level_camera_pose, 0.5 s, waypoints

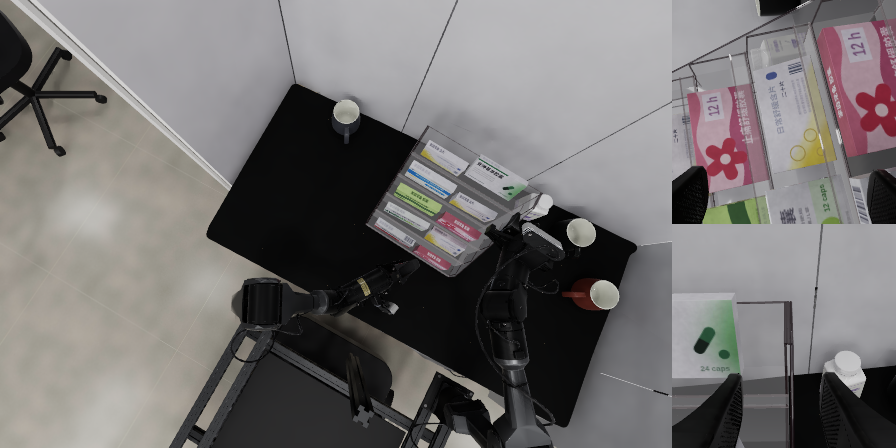R 405 727 128, 48 40 78, 84 5 -55, 39. L 189 932 53, 88 18 45, -23 97 6, 78. Camera 1065, 0 98 17, 100 0 0
R601682282548540578584505445039 L547733263588518545477597506078

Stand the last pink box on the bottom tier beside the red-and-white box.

R598680275550541576583500445060 L545729261589517542479598505078
